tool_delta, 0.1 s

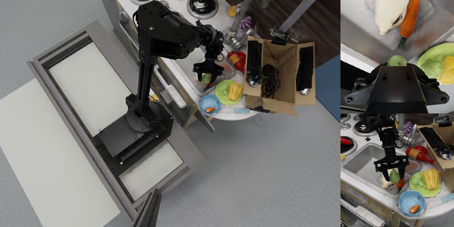R 132 583 274, 2 95 -32, 98 -9 -20, 32. Camera 691, 0 97 23, 100 0 0

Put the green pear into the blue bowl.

R488506477503509502496
